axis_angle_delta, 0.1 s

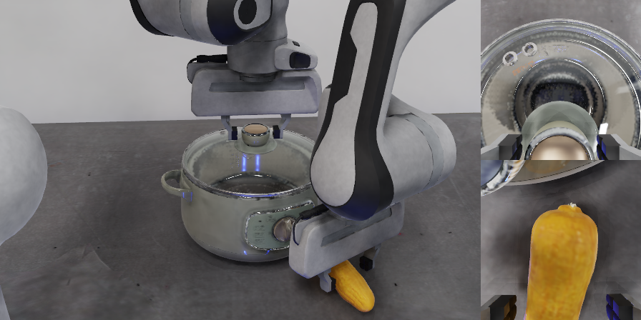R 207 -140 25, -16 -5 -99, 51 -86 -4, 68. L 368 -16 183, -1 0 -100, 0 -100 0, 59. Camera -318 59 506, 88 -7 -48, -7 -100 0

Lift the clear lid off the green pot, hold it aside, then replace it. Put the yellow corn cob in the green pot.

right position: 0.0 0.0 0.0; rotation: 0.03 -0.95 0.32 0.1; gripper: 5.9
left position: -0.1 0.0 0.0; rotation: 0.12 -0.99 0.10 0.2; gripper: 4.7
